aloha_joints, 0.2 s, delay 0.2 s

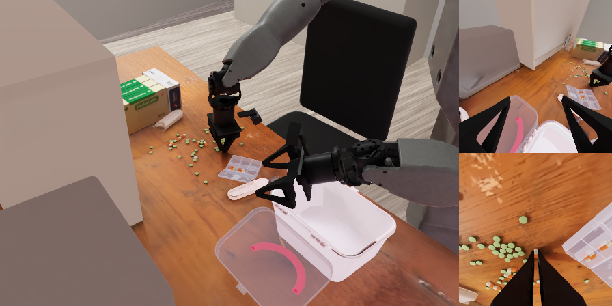R joints -68 -20 107 66 66 54 30, 609 -23 12, 0 0 -100, -54 84 0, 6. L joints -31 4 3 -125 5 27 -1, 448 257 175, 93 3 -37, 2 -100 -1, 90. Camera 349 942 778, 19 -76 -62, -97 -24 0
[-0.533, 0.067, 0.055, -2.183, 0.080, 0.463, -0.015, 0.99, -1.192, -0.349, 1.867, 1.147, 1.145, 0.944, 0.516, 0.06]

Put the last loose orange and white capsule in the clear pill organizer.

[-0.535, 0.070, 0.062, -2.183, 0.084, 0.462, -0.011, 0.99, -1.219, -0.364, 1.874, 1.180, 1.104, 0.949, 0.542, 0.03]
